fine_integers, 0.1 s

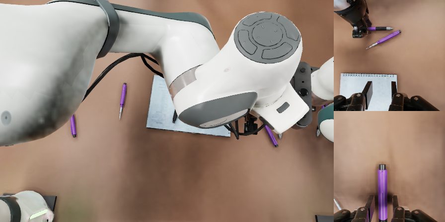R 387 -310 20, -1 0 -100, -9 -100 0, 30. L 304 -116 222, 8 -30 -95, -99 6 -10, 32. Camera 111 90 748, 33 2 -94, 6 -100 0
38685,-31011,2015,31365,-1336,-134,2999,30422,-11642,22198,20186,-21687,4162,3169

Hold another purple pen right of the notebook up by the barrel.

38708,-30927,1360,31380,-1363,-50,2662,30438,-11633,22197,20172,-21689,4158,3162
